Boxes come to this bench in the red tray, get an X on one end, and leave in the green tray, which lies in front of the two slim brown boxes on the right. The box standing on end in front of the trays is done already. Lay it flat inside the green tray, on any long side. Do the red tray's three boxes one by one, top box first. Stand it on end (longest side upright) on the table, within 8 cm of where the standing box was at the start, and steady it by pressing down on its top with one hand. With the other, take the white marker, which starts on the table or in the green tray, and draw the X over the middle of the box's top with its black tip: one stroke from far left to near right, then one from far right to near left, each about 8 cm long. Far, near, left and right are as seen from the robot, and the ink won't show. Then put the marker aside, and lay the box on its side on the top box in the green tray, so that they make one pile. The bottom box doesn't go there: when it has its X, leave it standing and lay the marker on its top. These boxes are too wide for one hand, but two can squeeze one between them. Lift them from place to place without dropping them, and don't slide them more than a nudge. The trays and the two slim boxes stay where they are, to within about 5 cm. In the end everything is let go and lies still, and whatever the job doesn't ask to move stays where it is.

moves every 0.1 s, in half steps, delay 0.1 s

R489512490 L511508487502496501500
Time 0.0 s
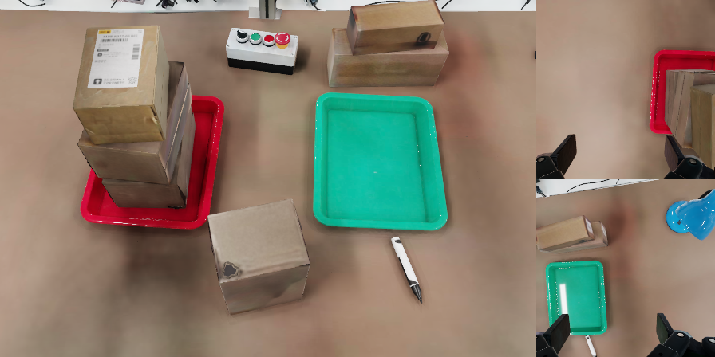C560 R621582397494599512599507488088e632546273 L383601395500600499600500495088e371547277

R478524478499502502500 L523514476504494501500
R463538466499502506488 L538522460507490502488
R460542460500502508488 L541524455507488502488
R460544462499502506490 L539526456507490504491
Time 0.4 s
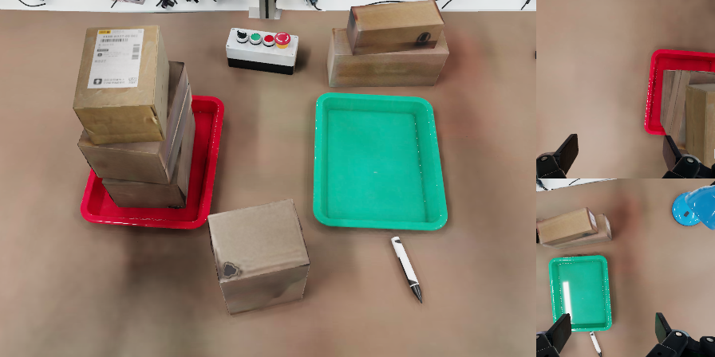C560 R615589391491599511599510487076e632545268 L389605389499600502600501502076e372545269

R458546463497502505491 L539526458509490502492
R458544463498504507491 L541526455509488502492
R460546460498504509493 L542528453509488502492
R475528473 L528518471506492501500
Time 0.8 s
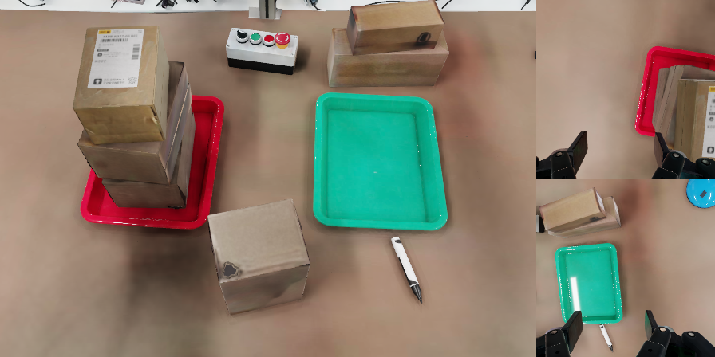C560 R607598384487599509598514484067e632543261 L398610380497600507599502510068e372544259

R471530474499500504491 L526518471506492499491
R464536472498500507491 L530522464506490499491
R453550460496502509493 L548530450506490499493
R471530474498502507500 L533518467506494499500
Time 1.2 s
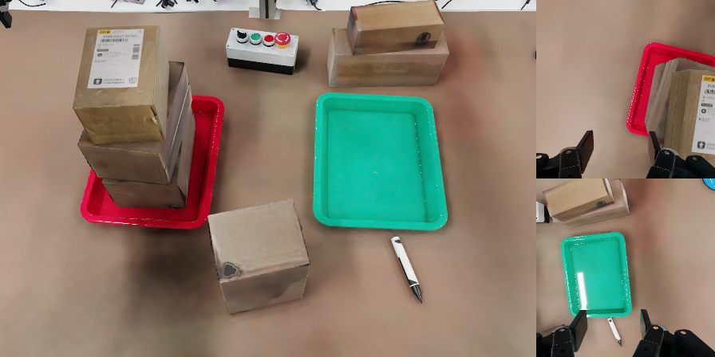C560 R600606377483598506597518484058e632543256 L405614372497599510599502516058e372543251

R474526475496500507491 L526518473503494495491
R466534471494500510491 L533524467502492493491
R456550461492500510494 L548530451504492493493
R471532474496500507500 L531518466505496495500
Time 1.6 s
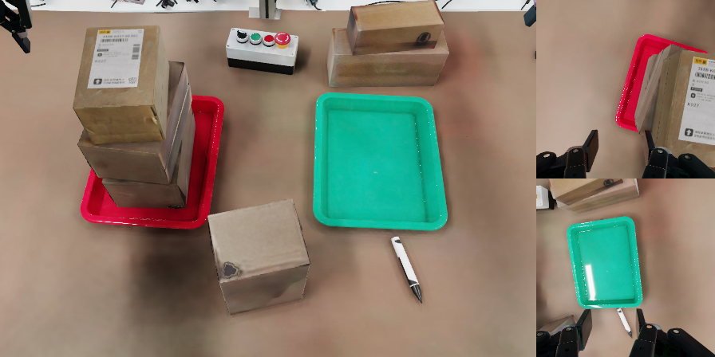C560 R593613371477597502596523483049e632543253 L412619365500599512598498521049e371544245

R472526476494500508492 L527518469502496493491
R464534472491500513491 L535524467502494489491
R454550462489500513492 L548532453503494487493
R472532478496500507500 L529520468502496491500
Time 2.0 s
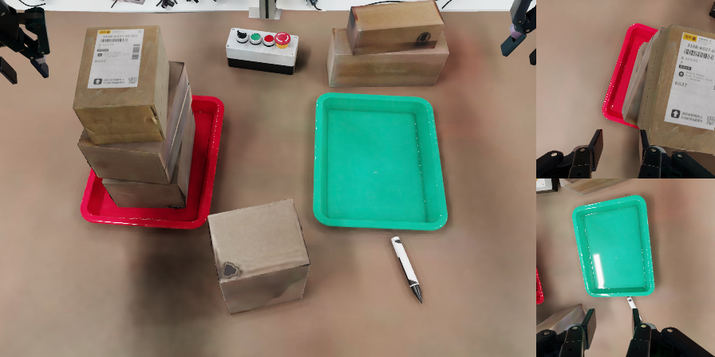C560 R586621365470595495594528481040e632543252 L420623358505599514597491524040e370544238

R472528478494498510491 L526518471502496489491
R464532470489498513491 L537522466499496486491
R454550462485498516494 L548534451500496484493
R471532480492498510500 L529522468502496489500
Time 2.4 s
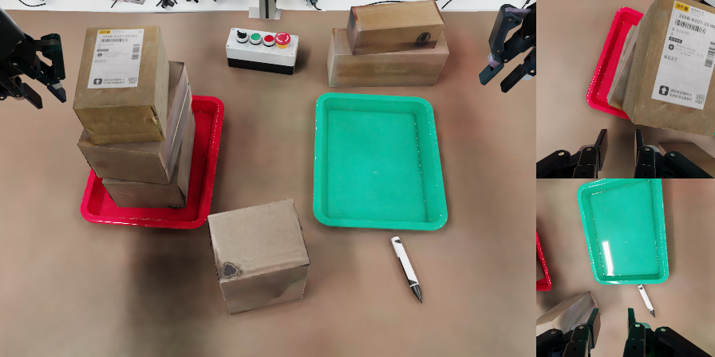C560 R580627360464593489592533480031e632543252 L425627352512598513595484527030e369545234

R471528480491498513492 L528520473501498487491
R465534473487498513492 L537524466498498484491
R452550464483496516493 L548534453497498478492
R469534481490498511500 L527522469499498486500
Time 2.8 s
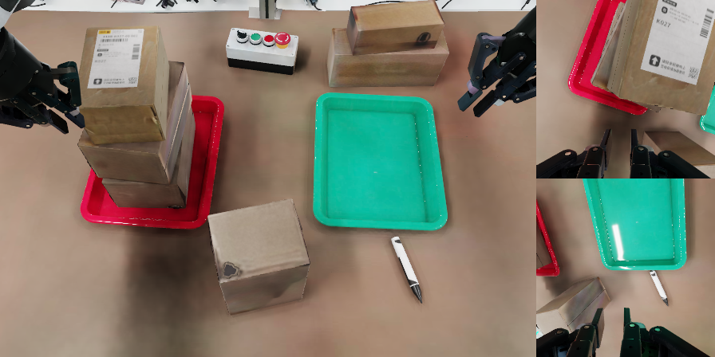C560 R573634354456588480589539478023e632543255 L433633345522597513592475529021e367546230

R471526480490498511492 L525522474497500486492
R465534473487496513492 L533528467494500483492
R453550466481496517492 L547540456494500477494
R471536482488498511500 L528526473498498484500
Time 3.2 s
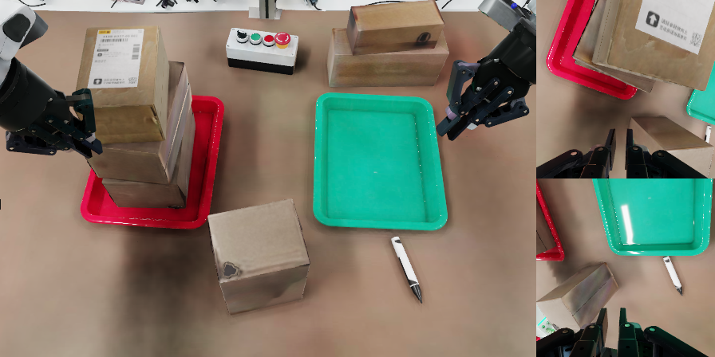C560 R565644348449580469586545475015e630544261 L441640337535593509588464531013e364547228

R472526484490498509494 L525524476497498486494
R463530474486496510494 L530530470492500483494
R451550467480494511500 L540548460491502478495
R469538483487498507500 L525532477494500485500
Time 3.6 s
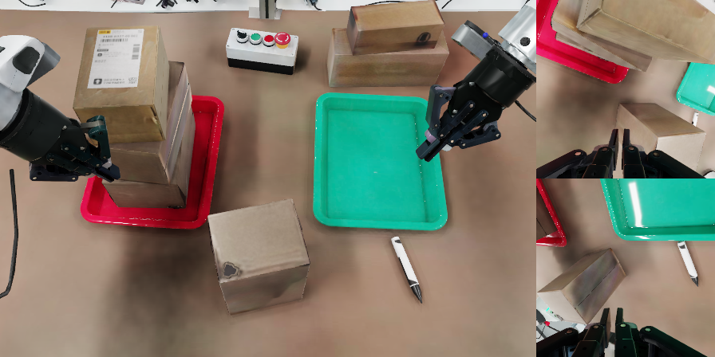C560 R558651342445573460583548472009e628545268 L447646330545589504583456533007e362547230

R472526484489498507500 L524530480493500487500
R463528476485496508500 L531536474490500484500
R451550467480494509500 L536554463487500480500
R468538485487496505500 L520536481495500487500
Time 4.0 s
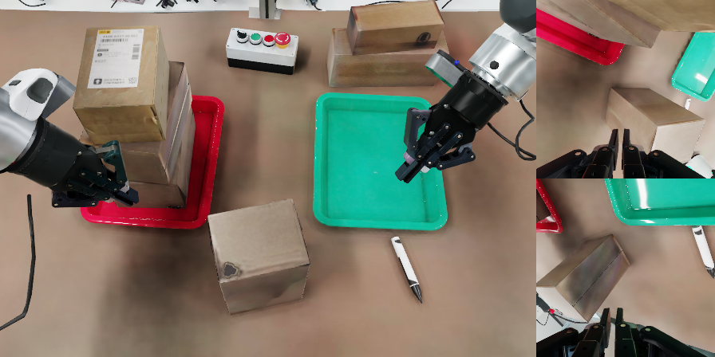C560 R550659337443565450582549469009e624547276 L452655325554584498578450537007e361545235

R470526487488496503493 L521530483493500487494
R464526478484496504493 L525540477488500484494
R450550471479494505495 L531562468483502481500
R468540487486498503500 L521538485491500488500
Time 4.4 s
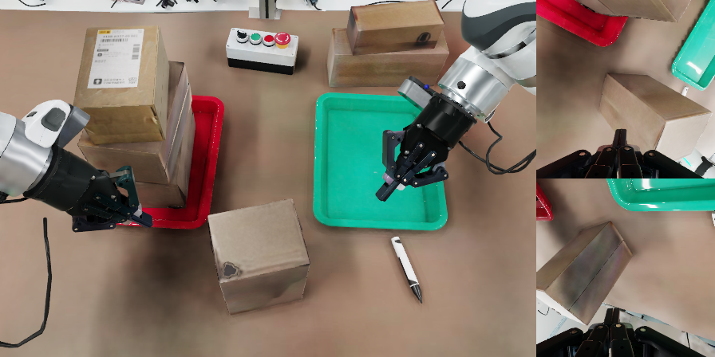C560 R543667332443557441582547466001e620551285 L457663319562578491573446541000e364544243

R471526489486498501500 L518532488491500488500
R464526478484496500500 L522540478487500487500
R449550469478494501499 L526564471482500484500
R464540488486496501499 L520540487489500490500
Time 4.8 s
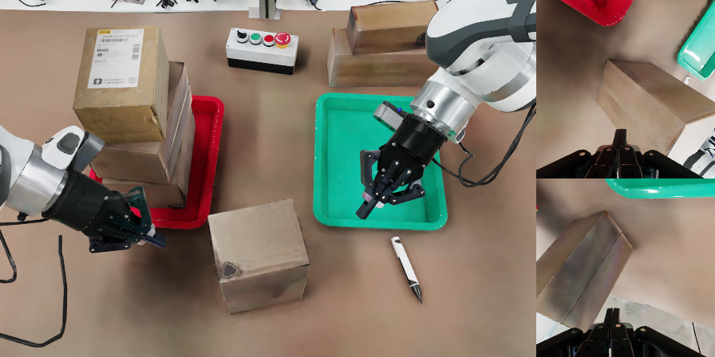C560 R536674328445550433583543463001e616557295 L460673315569571484568444547000e370543252

R473522492488498501499 L519526491491500490500
R474516488487498499500 L513528487489500490500
R469532481484498500499 L514542482487500491500
R471532489488498501499 L515534492492500494500
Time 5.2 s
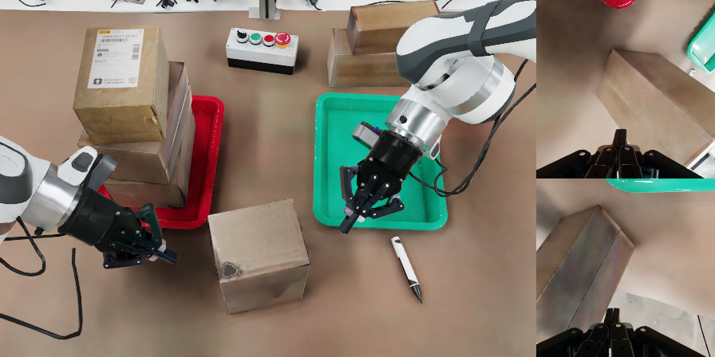C560 R530680324446543428583539460001e611563302 L463680312573565479565444551000e377544261

R480516494492498500499 L513518495494500493500
R489502496 L505512495
R490508494496500499499 L505512497497500497500
R491510496494500499499 L508508498497500497500
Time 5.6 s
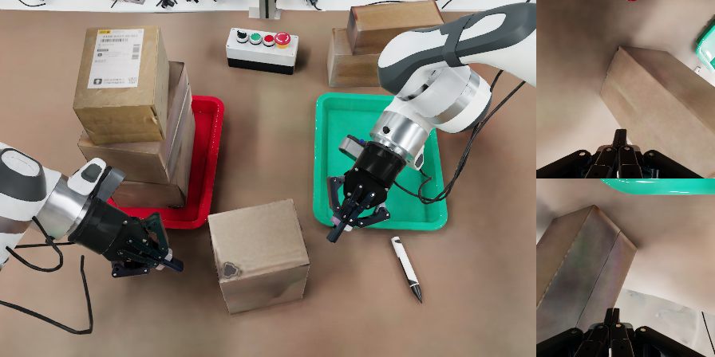C560 R528683323446540426584537459001e609568307 L465683311575562477563444553000e381546266

R489512496494500499499 L507512494495500495500
R489510496494500499499 L505514497
R489506496 L506512499497500497500
R488508495496498501499 L507512496495500497500
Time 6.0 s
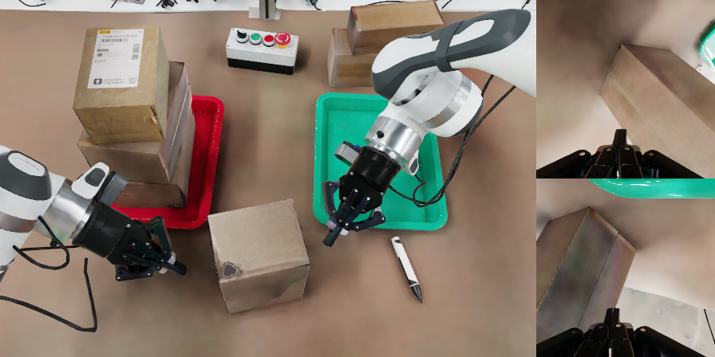C560 R526685322447537424584535458001e608570309 L465685309576560475562444555000e384547269

R491506498 L505508497
R496502499
hold
hold
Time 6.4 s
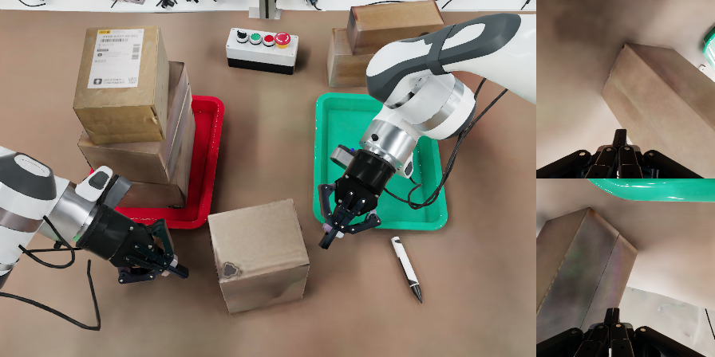C560 R524686322447536423584534458001e607572310 L466687309576559474562445556000e385547271

hold
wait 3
R493506496 L513504501
R484512492 L525508502
R466518486 L547518505
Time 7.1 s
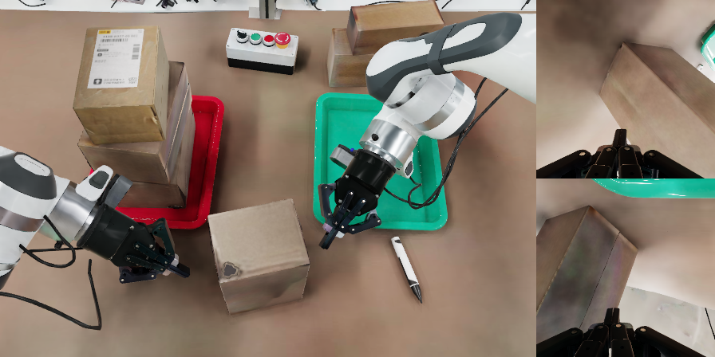C560 R524686321447536423584534459001e606572309 L468686309577558474561444556000e387548272

R453520484 L557524507
R456512490 L551518508
R466506496 L539508509
R475500500 L525502508
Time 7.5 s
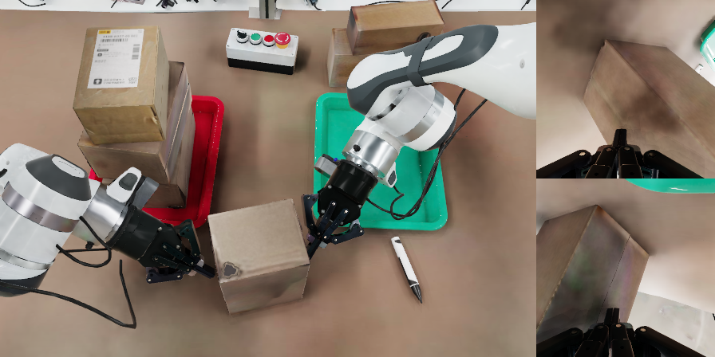C560 R516688318448536423584534459001e603574310 L478689311577558474561444555000e392550275

R477502497 L522502505
R476504495 L521506503
R472504494 L526504506
R472500496 L524500505
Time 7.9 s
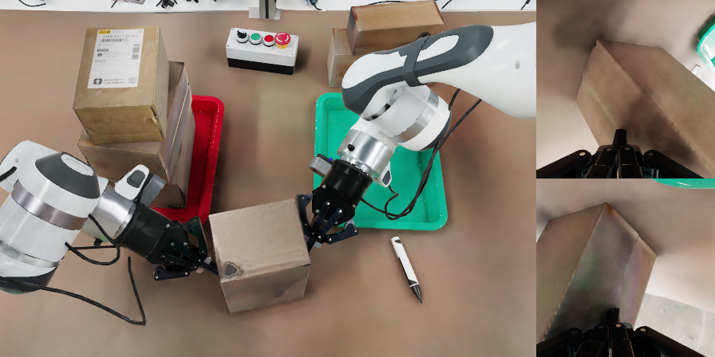C560 R515688318448536423585534459001e603574310 L480689311577558474562444555000e393551276

R472498496 L524496505
R474480496 L524480505
R472462496 L524462505
R472446494 L524446505
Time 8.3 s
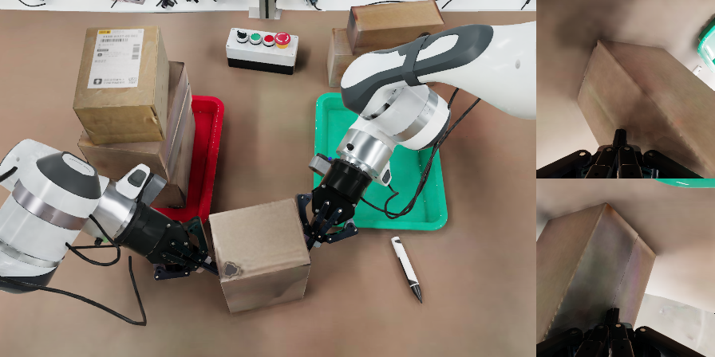C560 R515686318449537423585533459001e603573309 L480687311576560474563445555000e392550274

R472444494 L521442503
R471468492497504503500 L521464503
R472486494497504503500 L522482505
R472496494499504502500 L522492505
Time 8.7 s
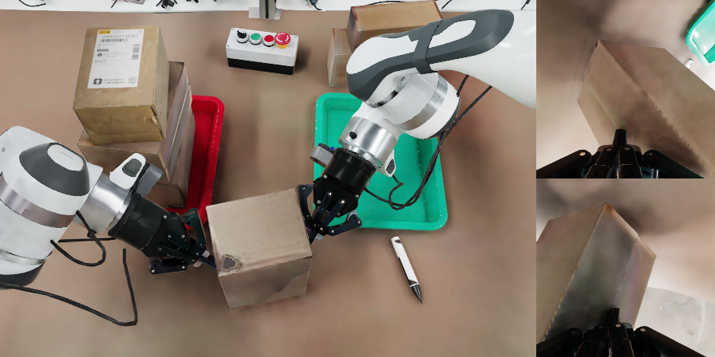C560 R515680318448537423585533459001e604569306 L480681311576559474562445555000e388548270

R472494496 L524490507
R472492496 L524490507
R472492496 L524490507
R472492496 L524490505
R472494496 L524490505
R483486506509506504500 L533484519512500497500
R494478518520506506500 L545478532522502499500
R509468529532508507500 L558470546533502500500
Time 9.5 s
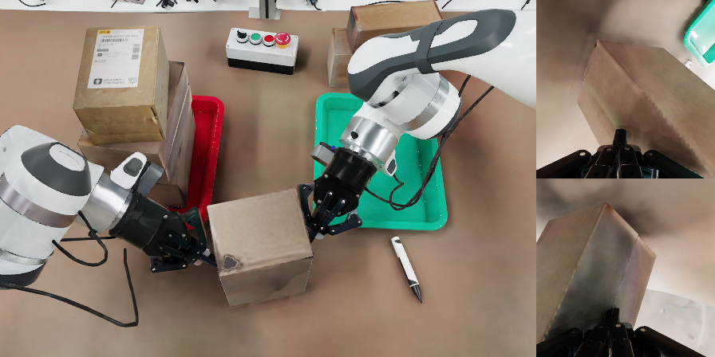C560 R517679321447542427584537461001e606566303 L481681314575562478564441550000e388548270

R513466530536508506500 L563468547535504500500
R514470532536508506500 L564470551537504499500
R516474533536508506500 L564472553537504499500
R519480539537508508500 L567476556537504501500
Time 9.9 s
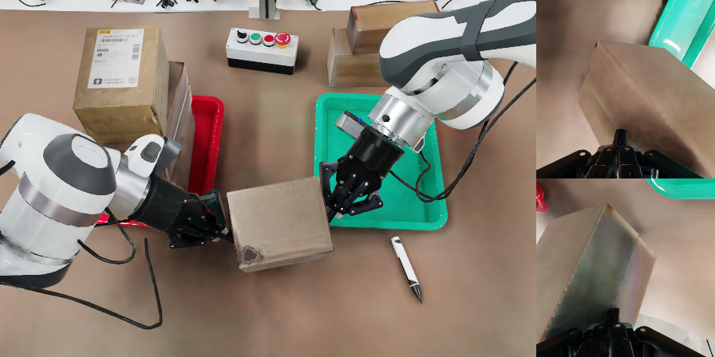C560 R524674329443559443582549469001e612556292 L489676324573568492567432529000e391548269

R523482536537506508500 L571480555537504499500
R523484538537506508500 L571482555537506499500
R522488540536506506500 L571486557537506499500
R503490520520504506500 L551488533522502499500
